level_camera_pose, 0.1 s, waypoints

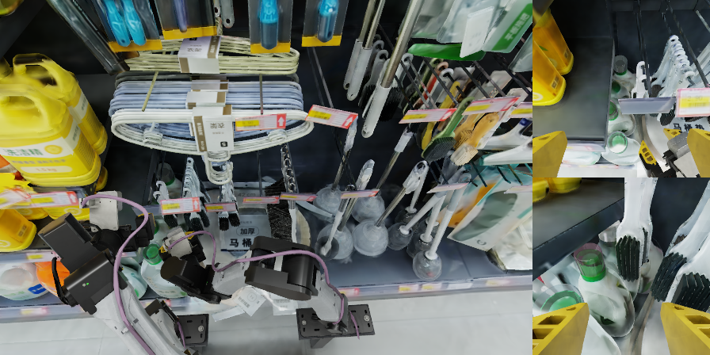R -260 866 375, -48 32 82, 86 -2 51, 57. L -328 648 334, -8 55 83, 100 1 9, 94. Camera 1245, 0 82 57, 100 0 0
R435717344452532582586498551057 L418662333492555583600501509094

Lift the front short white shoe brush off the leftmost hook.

R435716344452532582586498551056
